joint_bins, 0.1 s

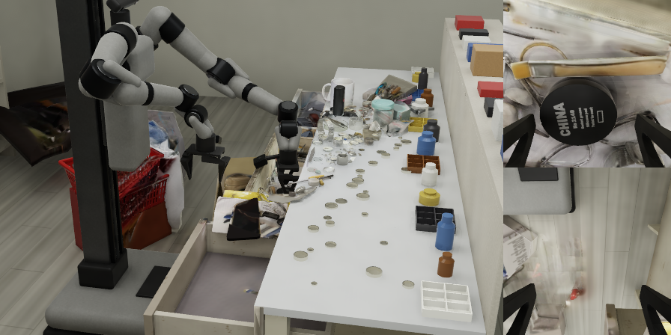R joints -53 74 -75 -141 -6 58 -58, 294 -188 -37, -4 -1 -100, 100 -1 -4, 89. L joints -44 5 -43 -53 -62 -47 -72, 506 22 -143, -2 1 -100, -23 97 1, 84. Camera 802 -1968 775, -19 90 -39, 98 20 0

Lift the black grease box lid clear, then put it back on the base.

128 128 128 128 128 128 128 252 128 127 129 130 125 127 129 239
